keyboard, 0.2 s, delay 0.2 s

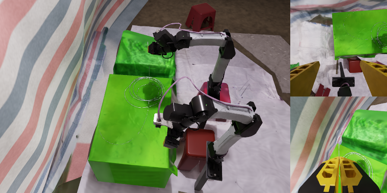R 28 896 1020, -63 58 52, 78 48 41, 0. L 94 890 478, -44 89 9, 15 -3 99, 94. Camera 1192, 0 80 61, 100 0 0

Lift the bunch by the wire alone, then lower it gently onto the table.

R> d3 r28 s2 q1 j3 x1
